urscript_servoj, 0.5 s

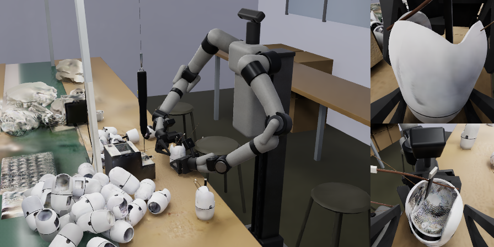R joints -25 39 -57 -82 22 -25 -63, 340 12 80, -29 90 -33, 95 30 0, 86. L joints 2 51 -47 -99 17 -24 -21, 339 20 29, 40 -88 -24, -91 -41 0, 68. Camera 930 1692 857, -33 -88 -34, -94 35 0
servoj([-0.4350, 0.6857, -0.9897, -1.4316, 0.3760, -0.4313, -1.0913]) # right
rq_move(10) # right
servoj([0.0360, 0.8897, -0.8143, -1.7286, 0.2979, -0.4274, -0.3641]) # left
rq_move(62) # left

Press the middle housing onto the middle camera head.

servoj([-0.4462, 0.7179, -0.9612, -1.4239, 0.4095, -0.4536, -1.1460]) # right
rq_move(7) # right
rq_move(85) # left
